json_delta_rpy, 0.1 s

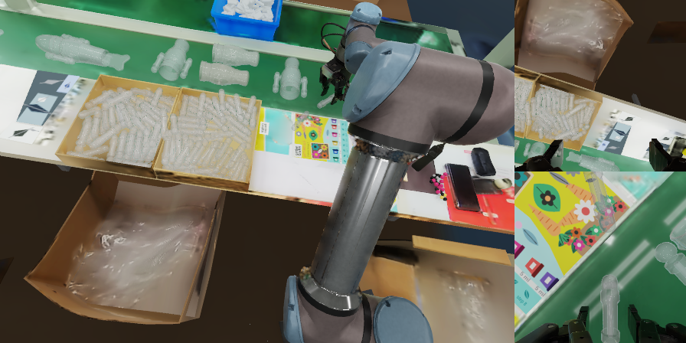R 712 -481 35, 0 0 -100, 90 44 0, 44. L 377 370 423, 49 1 -87, -2 100 0, 88. Camera 75 2 757, 45 -19 -87, -21 -97 11

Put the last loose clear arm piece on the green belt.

{"right": {"position": {"x": -1.6, "y": 2.3, "z": 2.2}, "grip": 0.57}}
